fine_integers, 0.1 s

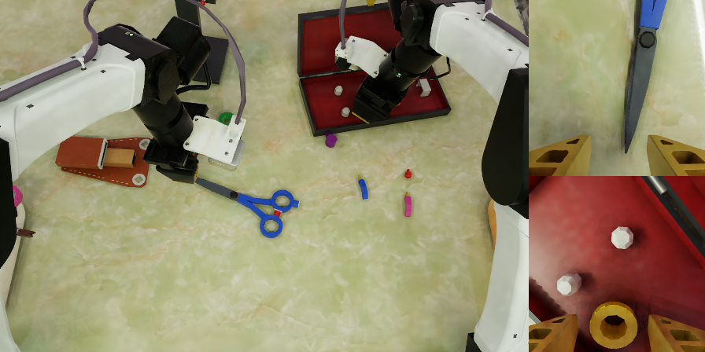R 464 -212 28, 12 21 -97, 87 -50 0, 46. L 331 82 55, -5 -23 -97, -96 28 -2, 36. Camera 2 3 707, 42 -4 -91, -2 -100 4
46407,-21248,2849,-25973,-15005,-3152,4563,33052,8231,5453,17746,-23642,2347,3586

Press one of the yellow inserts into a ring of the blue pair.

46627,-21232,3292,-25973,-14967,-3194,4544,33052,8231,5453,17746,-23642,2347,3588
